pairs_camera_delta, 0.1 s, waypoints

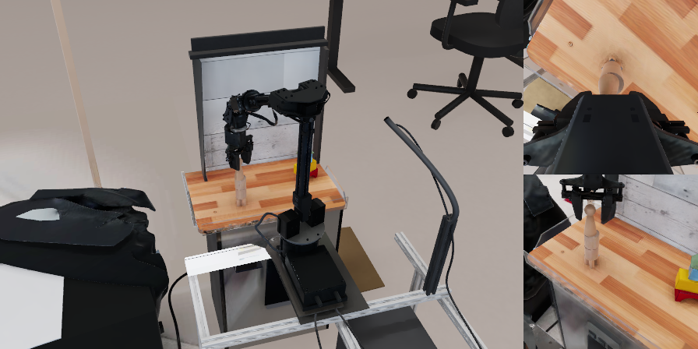R -54 -32 1248, 0 83 56, 58 -46 67, 36. Camera 839, 0 -81 -59

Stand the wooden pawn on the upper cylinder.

position x=+2 y=-53 z=-45 rotation rx=+0.0 ry=+0.1 rz=+0.1 grip=+20
